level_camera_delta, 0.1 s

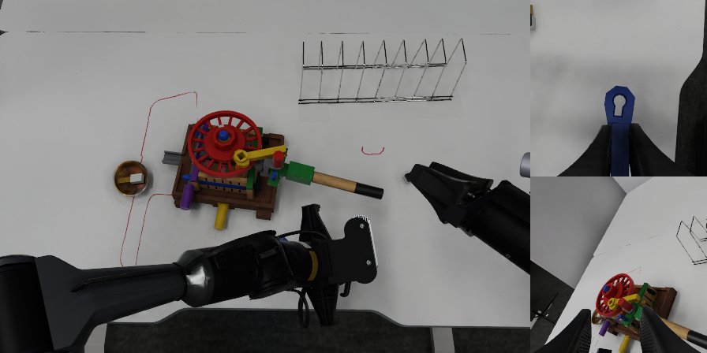R 197 559 258, -64 26 73, 65 68 33, 33. L 108 738 196, 51 83 23, 12 19 -97, 11. Camera 853, -1 91 42, 100 1 0

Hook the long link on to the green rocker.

R500500500500500500501 L478444527496480495489
